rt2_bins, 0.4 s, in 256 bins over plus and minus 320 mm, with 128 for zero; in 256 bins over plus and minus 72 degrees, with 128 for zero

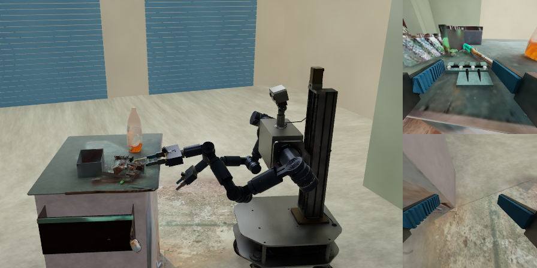R 640 -417 -450, 75 0 -66, -4 -100 -4, 92. L 786 197 15, 98 11 -16, 11 -99 0, 75. Base. Camera 670 2029 820, -7 -94 -34, -100 8 0

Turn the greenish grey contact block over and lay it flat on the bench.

0 128 128 128 128 128 128 1 128 128 128 128 128 128 186 128 128 128
